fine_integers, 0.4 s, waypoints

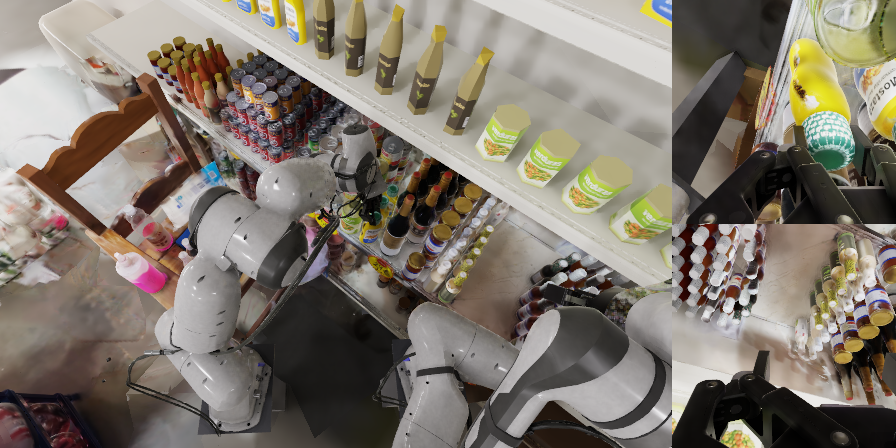R 39 -431 664, 42 -22 -88, 38 93 -5, 89. L 441 -146 264, -24 -23 -94, 88 -46 -11, 39. Camera -127 13 1275, 48 -3 -88, -4 -100 1
3852,-43105,66414,4944,26195,-1900,8880,44115,-14616,26436,25788,15877,-5039,3862

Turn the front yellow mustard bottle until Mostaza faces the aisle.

3852,-43111,66417,4937,26206,-1895,8880,44027,-14709,26066,25756,15920,-5033,0
